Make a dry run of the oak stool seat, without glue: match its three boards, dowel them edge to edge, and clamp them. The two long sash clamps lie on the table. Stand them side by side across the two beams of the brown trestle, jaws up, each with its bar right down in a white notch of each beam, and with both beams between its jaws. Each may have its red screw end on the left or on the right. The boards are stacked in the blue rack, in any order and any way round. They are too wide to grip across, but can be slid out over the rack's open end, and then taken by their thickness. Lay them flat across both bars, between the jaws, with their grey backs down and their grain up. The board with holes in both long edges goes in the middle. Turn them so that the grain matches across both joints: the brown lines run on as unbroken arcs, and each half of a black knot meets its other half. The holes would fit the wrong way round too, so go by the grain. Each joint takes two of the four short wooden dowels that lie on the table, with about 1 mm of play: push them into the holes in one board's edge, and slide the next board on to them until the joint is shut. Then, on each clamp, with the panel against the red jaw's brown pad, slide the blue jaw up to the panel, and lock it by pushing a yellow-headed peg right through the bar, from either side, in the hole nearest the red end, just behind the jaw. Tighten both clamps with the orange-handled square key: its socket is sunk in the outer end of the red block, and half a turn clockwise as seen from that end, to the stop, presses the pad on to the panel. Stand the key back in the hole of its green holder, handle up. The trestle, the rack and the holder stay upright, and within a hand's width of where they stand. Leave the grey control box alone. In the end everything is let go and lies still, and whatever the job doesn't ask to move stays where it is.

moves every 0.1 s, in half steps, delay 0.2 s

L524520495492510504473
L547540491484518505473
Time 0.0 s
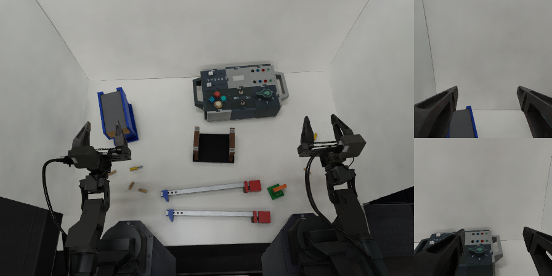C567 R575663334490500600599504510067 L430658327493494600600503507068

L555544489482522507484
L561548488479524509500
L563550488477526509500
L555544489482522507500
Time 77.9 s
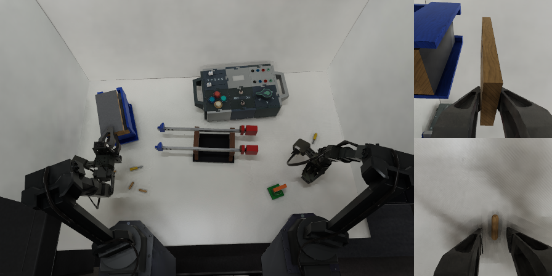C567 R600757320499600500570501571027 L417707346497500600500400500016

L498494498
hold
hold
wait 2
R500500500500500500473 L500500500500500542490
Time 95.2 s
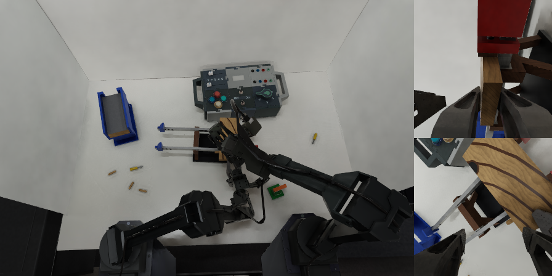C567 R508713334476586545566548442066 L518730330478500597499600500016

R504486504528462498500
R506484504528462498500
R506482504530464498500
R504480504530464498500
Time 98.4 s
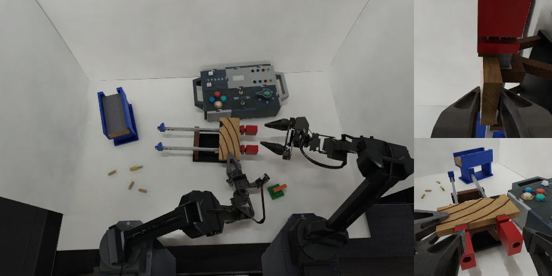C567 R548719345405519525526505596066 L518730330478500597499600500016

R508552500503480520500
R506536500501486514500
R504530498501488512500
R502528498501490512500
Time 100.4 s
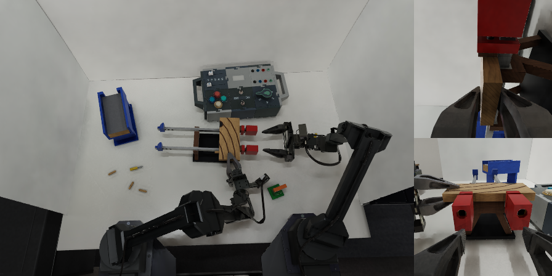C567 R550734345400500503503500600066 L518730330478500597499600500016

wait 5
L500502498500500500522
L500500498500500500522
L500498500502500500517
hold
hold
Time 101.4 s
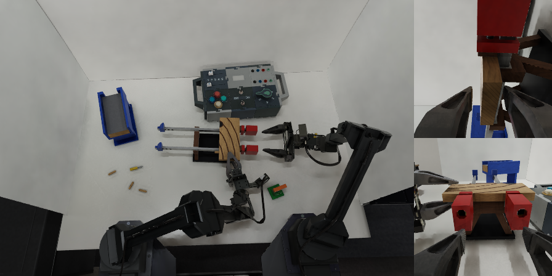C567 R550734345400500503503500600066 L518730330477500597499600500036

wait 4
L506494474490500495500
L513490451480500495500
L515464443478502495500
L511440449480504495500
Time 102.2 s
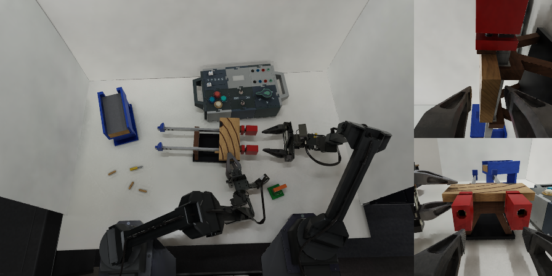C567 R550734345400500503503500600066 L518730328477503597500600497036

L488440469482510499488
L469448484484516503488
L448476493481526509493
L436498498479532511500
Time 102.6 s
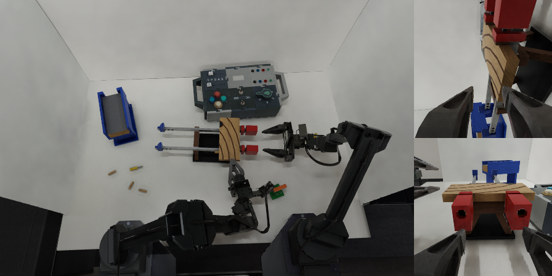C567 R550734345400500503503500600066 L518722321481514597500599486029

L426514500475532509500
L418518503472528504500
L438516504478518503500
L436516502478514501500
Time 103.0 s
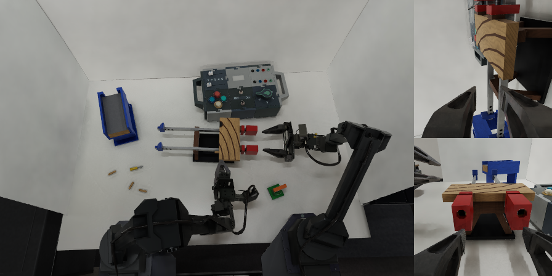C567 R550734345400500503503500600066 L508721319499526597491596474025

L428520500474514498500
L430518500474510498500
L424522502474506496500
L422524499472504494500
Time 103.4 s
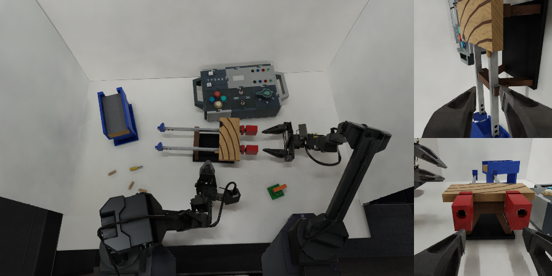C567 R550734345400500503503500600066 L497724319509539592488592462025

L422526499472502494500
L418526497470496492500
L416528495470494492500
L420526495472492492500
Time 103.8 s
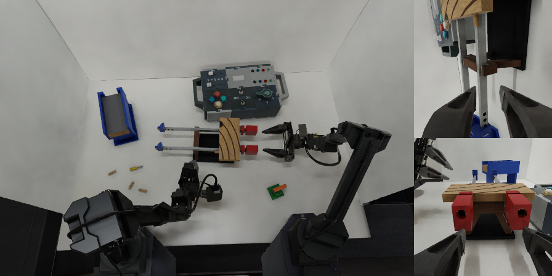C567 R550734345400500503503500600066 L485726320514552584491585448025

L418528495472488492500
L414528495472484492500
L422528493474484492500
L420528493474482492500
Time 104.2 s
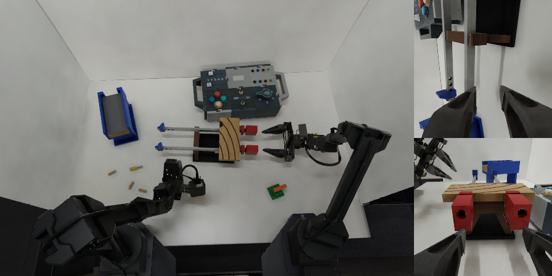C567 R550734345400500503503500600066 L469730320513565575501575434025

L418530491472480492500
L428526492476482495500
L426528490474480494500
L424528490472478494500
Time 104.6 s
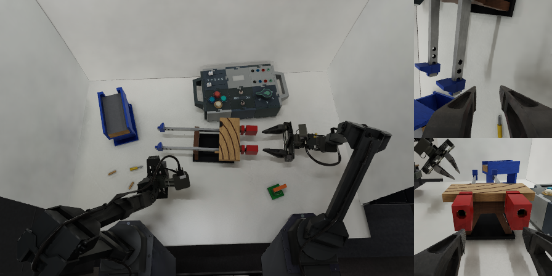C567 R550734345400500503503500600066 L456733320509574567514566426025

L432526492474480496500
L434522494474478494500
L430522500474476492500
L438518500478480495500
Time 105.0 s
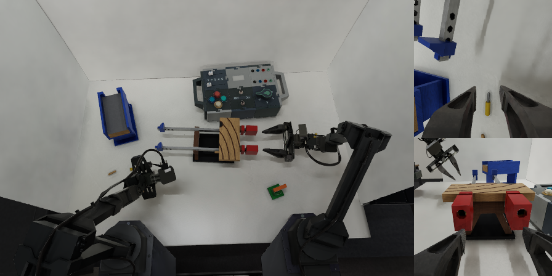C567 R550734345400500503503500600066 L445736318504582556524554419025

L436520500476482495500
L430522498472482494500
L436520498476482495500
L434520500474482492500
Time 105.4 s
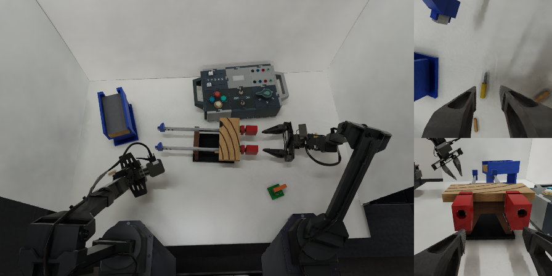C567 R550734345400500503503500600066 L434739318500588547534544417025

L432522500470486492500
L436520498472486494500
L432518498470488496500
L434518500470492496500
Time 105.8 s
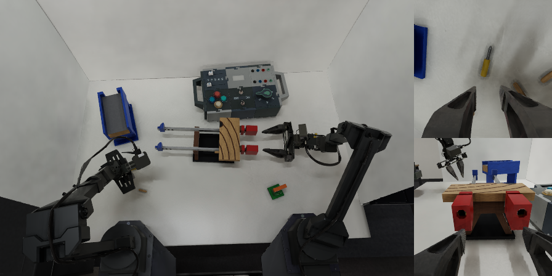C567 R550734345400500503503500600066 L421742317499595530545527415025

L434518498472492496500
L456512499482494497500
L466510498484496497500
L468510500486498499500
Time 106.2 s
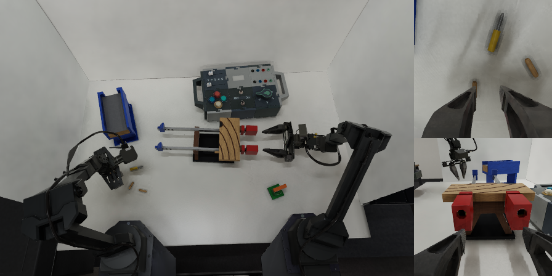C567 R550734345400500503503500600066 L412744317499599517548515414025

L466510500486498499500
L470510500486498499500
L474508500488496497500
L478506499490496497500
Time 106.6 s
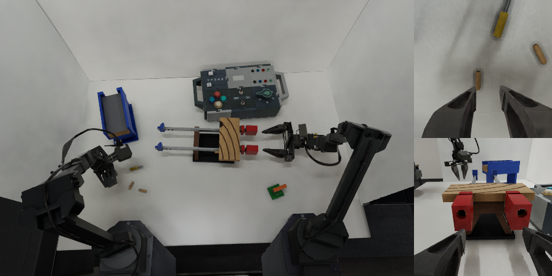C567 R550734345400500503503500600066 L407746317499600509549508413025

L480506501492498498500
L480506499492498500500
L480506501492498500500
L486504501494498498500
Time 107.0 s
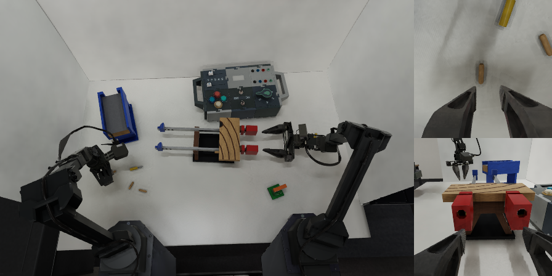C567 R550734345400500503503500600066 L403747317499600503549503413025

L492502500
L496502500
L496502502
L496502502
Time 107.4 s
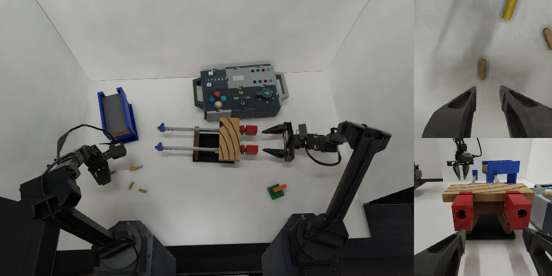C567 R550734345400500503503500600066 L402747317500600501550501413025

hold
hold
hold
hold
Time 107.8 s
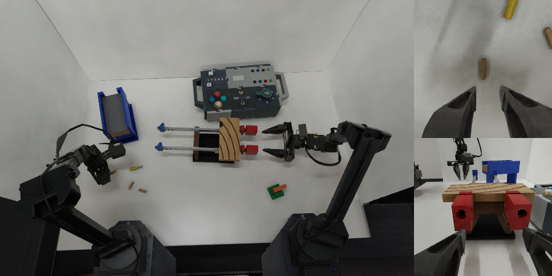C567 R550734345400500503503500600066 L401747317500600500550500414025

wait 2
R490500499 L500516500
R480502499 L500528502
R476502499 L498532506
R478502495 L500522504
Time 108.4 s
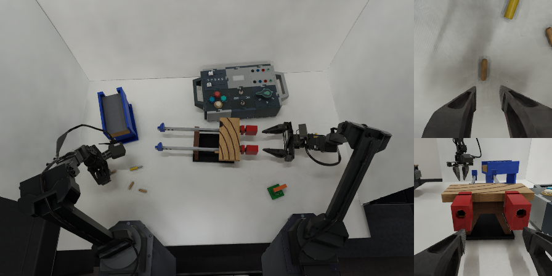C567 R550734346400500504504500600066 L401749317501600500550500414025

R484502495 L500518502
R488502495 L500518502
R488502495 L500518502502502502500
R486502495 L500516502
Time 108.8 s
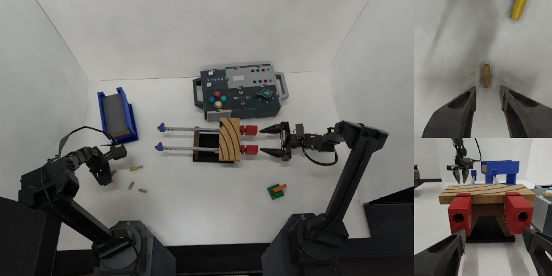C567 R548734346400500504504499600066 L401753317501600500550500414025

R486502495 L502518500
R488502495 L504518498
R490502495 L504514498
R492502496 L504506500
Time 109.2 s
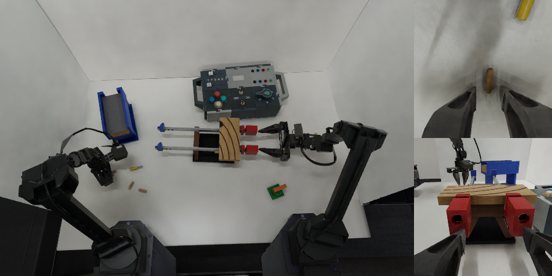C567 R546734346400500504504499600066 L400756318500600501550501414025

R494502494 L504502498
R494502496 L504502498
R494502496 L504502498
R494500496 L504502498
L504502498
